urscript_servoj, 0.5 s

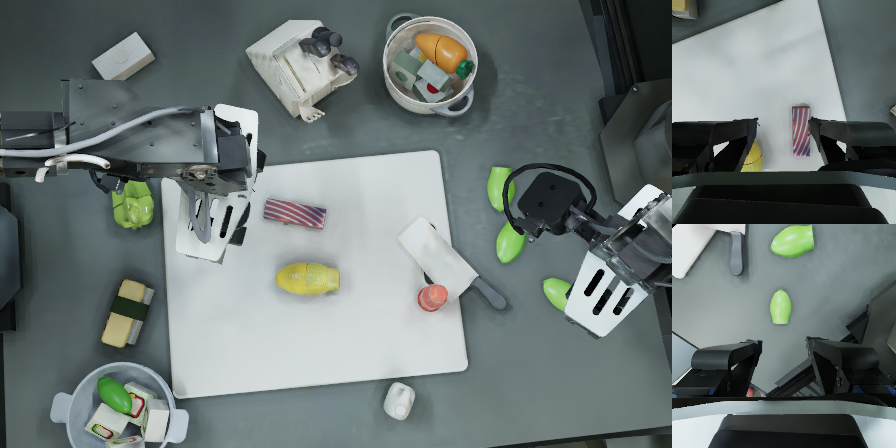R joints 32 -19 43 6 66 77, -145 -291 113, -7 -8 -99, 70 -71 1, 42. L joints 0 8 13 0 70 -160, -4 82 110, 0 2 -100, 93 -37 0, 41. Camera -186 6 846, 20 -3 -98, -15 -99 0
servoj([0.5665, -0.3337, 0.7573, 0.1027, 1.1605, 1.3429]) # right
rq_move(85) # right
servoj([0.0007, 0.1432, 0.2231, 0.0039, 1.2196, -2.7898]) # left
rq_move(88) # left

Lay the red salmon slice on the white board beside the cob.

rq_move(83) # right
servoj([0.0007, 0.1347, 0.2329, 0.0028, 1.2199, -2.7898]) # left
rq_move(87) # left
